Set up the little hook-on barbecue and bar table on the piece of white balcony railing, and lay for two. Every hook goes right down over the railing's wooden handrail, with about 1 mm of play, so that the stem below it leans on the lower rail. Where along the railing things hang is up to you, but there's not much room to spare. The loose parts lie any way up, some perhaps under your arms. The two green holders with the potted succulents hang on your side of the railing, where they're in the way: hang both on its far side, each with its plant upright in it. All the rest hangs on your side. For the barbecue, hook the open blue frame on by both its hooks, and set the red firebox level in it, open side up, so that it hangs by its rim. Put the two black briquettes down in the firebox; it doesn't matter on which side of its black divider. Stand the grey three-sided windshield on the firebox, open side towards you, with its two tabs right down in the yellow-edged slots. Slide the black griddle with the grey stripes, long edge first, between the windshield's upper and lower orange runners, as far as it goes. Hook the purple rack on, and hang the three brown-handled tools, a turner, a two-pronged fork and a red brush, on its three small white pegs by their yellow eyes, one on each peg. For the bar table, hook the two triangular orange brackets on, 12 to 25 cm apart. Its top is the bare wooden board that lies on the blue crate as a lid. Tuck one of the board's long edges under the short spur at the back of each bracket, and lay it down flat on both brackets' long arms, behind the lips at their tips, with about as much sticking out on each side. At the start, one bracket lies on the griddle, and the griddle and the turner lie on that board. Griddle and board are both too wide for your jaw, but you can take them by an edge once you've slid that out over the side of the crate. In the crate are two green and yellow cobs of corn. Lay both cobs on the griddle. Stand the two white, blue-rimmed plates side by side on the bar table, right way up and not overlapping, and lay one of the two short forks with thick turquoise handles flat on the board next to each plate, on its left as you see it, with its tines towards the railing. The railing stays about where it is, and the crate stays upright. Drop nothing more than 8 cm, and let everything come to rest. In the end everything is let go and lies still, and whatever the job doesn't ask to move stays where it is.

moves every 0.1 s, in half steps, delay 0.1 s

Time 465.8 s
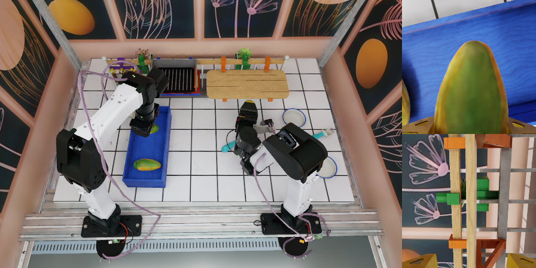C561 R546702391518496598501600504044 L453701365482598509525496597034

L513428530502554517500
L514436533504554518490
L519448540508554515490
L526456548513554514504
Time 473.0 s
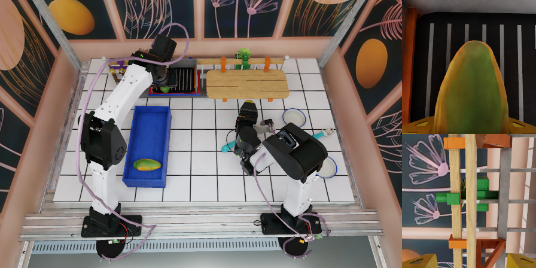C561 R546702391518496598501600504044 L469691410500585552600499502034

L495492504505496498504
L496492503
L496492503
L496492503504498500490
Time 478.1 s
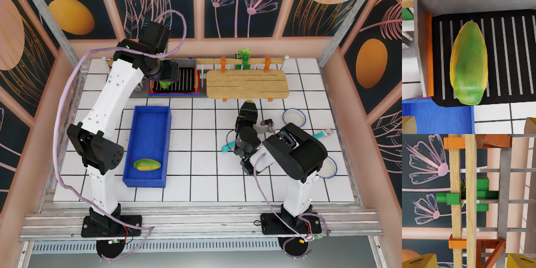C561 R546702391518496598501600504044 L469670399505585552600500491064

L470454411483556511500
L479476416483558511500
L486500420480558512500
L492524434485558510500
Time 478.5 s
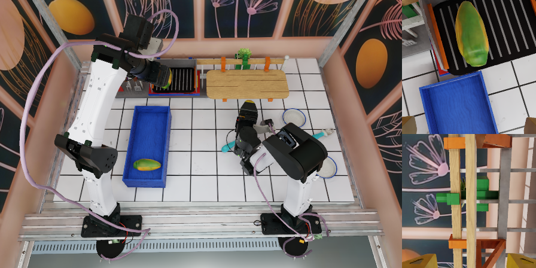C561 R546702391518496598501600504044 L464661389512586549595504469064

L495540450491556509500
L493562449491556509500
L495564454494558506500
L502550467496546503500
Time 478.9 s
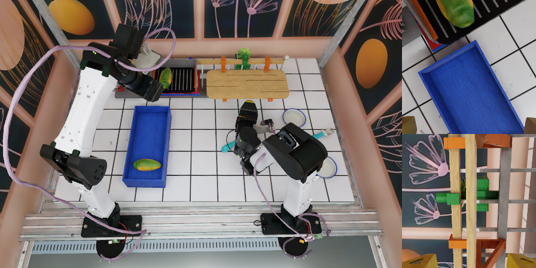C561 R546702391518496598501600504044 L460666379517590539585507447064

L502548467497544501500
L500556462496546503500
L498558461494542503500
L494558456494544503500
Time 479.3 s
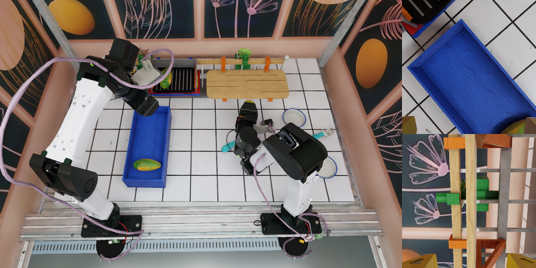C561 R546702391518496598501600504044 L458672373520592535575509434064

L495562454492546502500
L496558457492540502500
L494562452490544502500
L494566447490546502500
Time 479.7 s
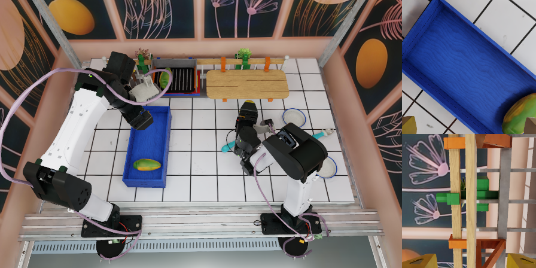C561 R546702391518496598501600504044 L455680365521594527560510421064

L494560452490540502500
L494562447490542502500
L494566444490546502500
L495560450488540501500
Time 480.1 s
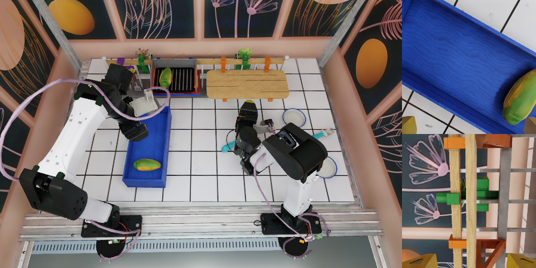C561 R546702391518496598501600504044 L453688359521595521545510411064

L493562446488542501500
L494564444488544501500
L494562444487538500500
L494556447487536500500
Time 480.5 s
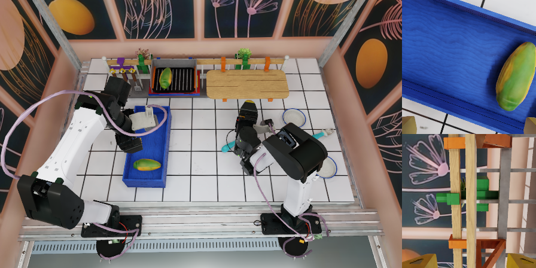C561 R546702391518496598501600504044 L450696352520597515528509404064

L496552452487532500500
L496552452487530500500
L495548454487526500500
L499536463488518498500
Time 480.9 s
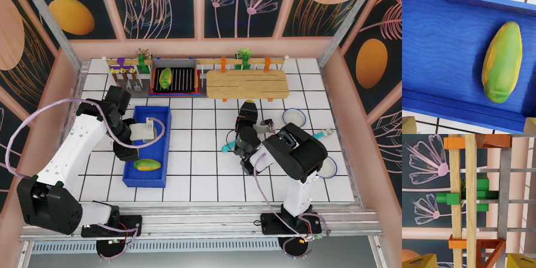C561 R546702391518496598501600504044 L448701347518598510515507401064

L497534467488514498500
L497532467487510500500
L495536463487510500500
L493534462486510501500
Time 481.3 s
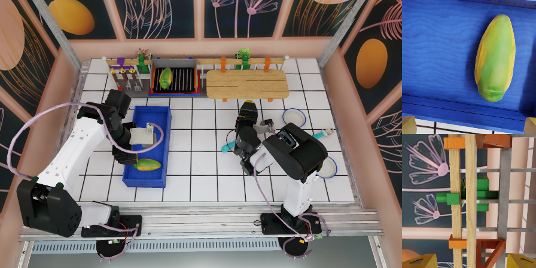C561 R546702391518496598501600504044 L448703345518598508510507401064

L492534464486510501500
L492534464485508503500
L491534466485508503500
L492528468486506501500
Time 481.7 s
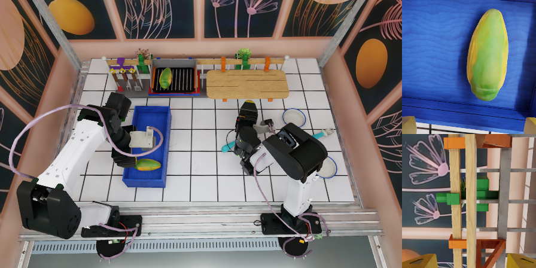C561 R546702391518496598501600504044 L447705343517598507507506400064

L495524472487506500500
L496522473487504500500
L496522473487504500500
L496522473487504500500
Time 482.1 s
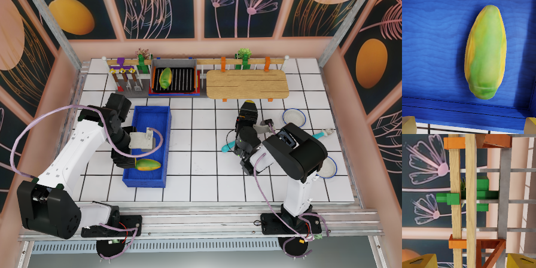C561 R546702391518496598501600504044 L447706343516598506506505400064

L499518477489502499500
L501512482492502498500
L502506488494502499500
L502502492
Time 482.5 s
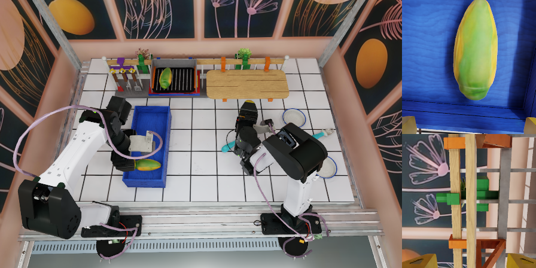C561 R546702391518496598501600504044 L446708341516599503505502400064

L504500493
L504500493
L502500492
L501500494
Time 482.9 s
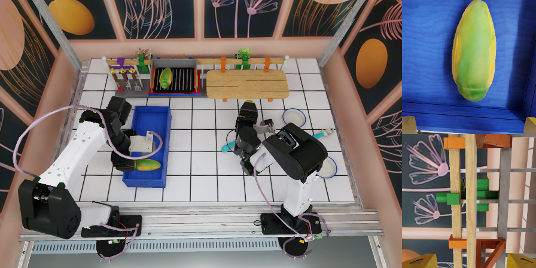C561 R546702391518496598501600504044 L446708340516599502504502400064

L500500496
hold
hold
hold
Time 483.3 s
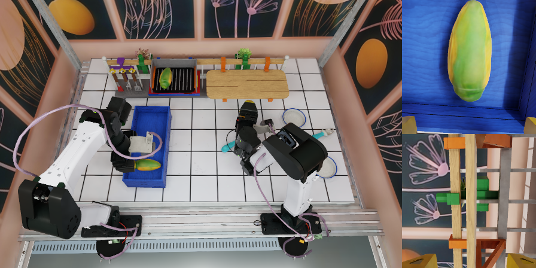C561 R546702391518496598501600504044 L446708340516599501504500400064

L511516508503502499500
L519532515504506497500
L525554518504506497500
L527562521505508498500
L527560526505506498500
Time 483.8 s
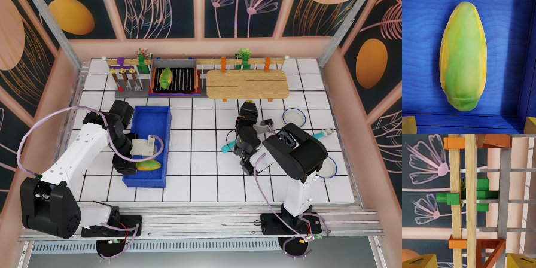C561 R546702391518496598501600504044 L448713338516599499502498400064

L521542529508502498500
L516534529508500498500
L512532524508498498500
L511534517505498498500
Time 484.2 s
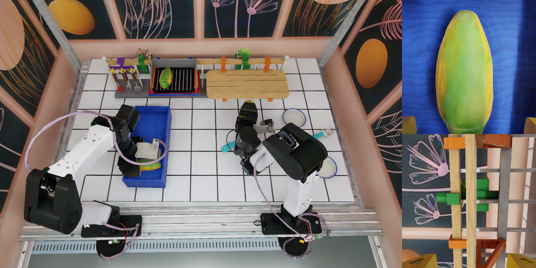C561 R546702391518496598501600504044 L449719339516599498499499400064

L510534515505498498500
L511526517505498498500
L509524516505498498500
L507524513
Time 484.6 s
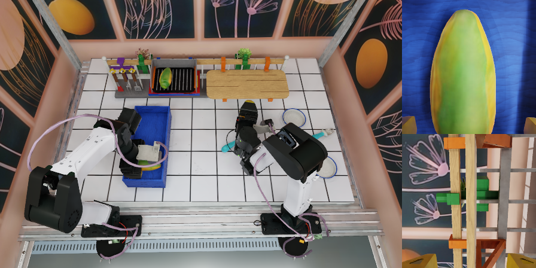C561 R546702391518496598501600504044 L450723339517599499499499400064

L505526507503496499500
L505522507
L506516510
L506512510
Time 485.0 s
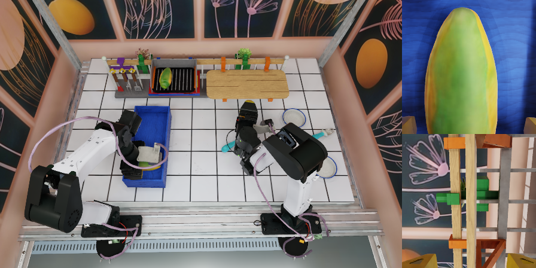C561 R546702391518496598501600504044 L450725339517599499500499400064

L506510510
L506510510
L506510510
L507508508
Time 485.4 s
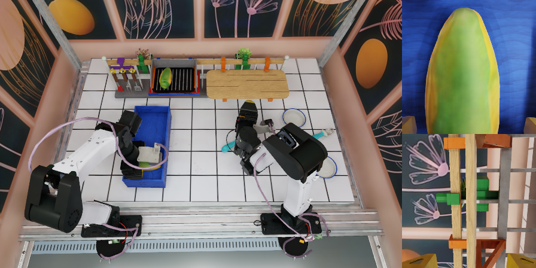C561 R546702391518496598501600504044 L450726339517599500501500400064

L505506507
L502502505
hold
hold
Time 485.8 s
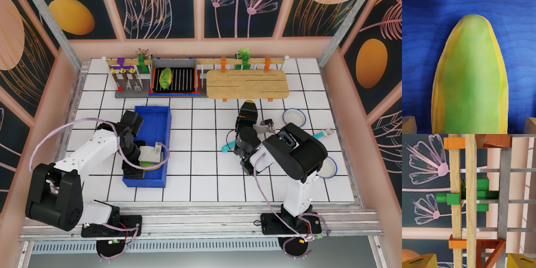C561 R546702391518496598501600504044 L450726340517599501501501400064

hold
hold
L498500499499500502461
L498500499499500502461
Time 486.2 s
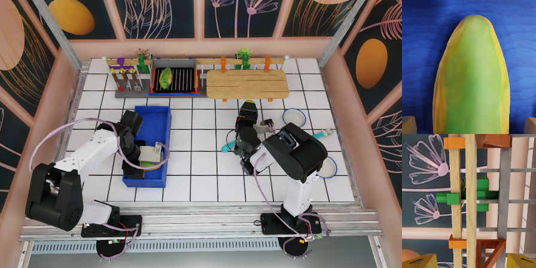C561 R546702391518496598501600504044 L450726340517599501501501400064

L498500499499500502479
L498500499499500502492
L498498499500500500492
L498498499500500500492
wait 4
L499480497
L498464495497502501490
L498442492
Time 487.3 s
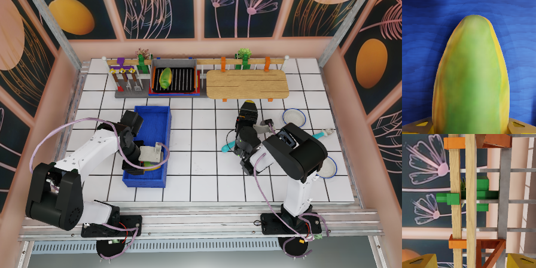C561 R546702391518496598501600504044 L450726340517599500501500400034

L498424495
L500408496503496499490
L502400492503492499490
L506396501501482498490
